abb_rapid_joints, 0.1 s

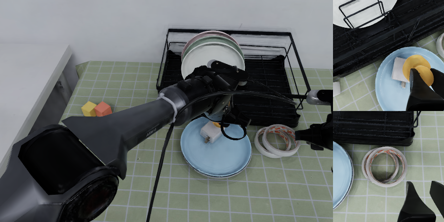R joints 4 98 -45 -23 12 28, 373 -296 102, 51 -2 -86, -6 -100 -1, 29. L joints -42 130 -108 13 39 -19, 437 -83 123, 46 -26 -85, -57 -82 -5, 20. Camera 21 35 615, 66 2 -75, -1 -100 -4
T_ROB_R: MoveAbsJ [4.3,98.1,-45.0,-22.7,11.7,28.1], vmax, fine, tool0;
T_ROB_R: g_MoveTo 29.4;
T_ROB_L: MoveAbsJ [-41.9,130.2,-107.6,12.5,39.0,-19.1], vmax, fine, tool0;
T_ROB_L: g_MoveTo 20.2;

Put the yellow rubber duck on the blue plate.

T_ROB_R: g_MoveTo 30.5;
T_ROB_L: MoveAbsJ [-44.7,136.7,-115.3,10.0,43.0,-13.6], vmax, fine, tool0;
T_ROB_L: g_MoveTo 0.0;
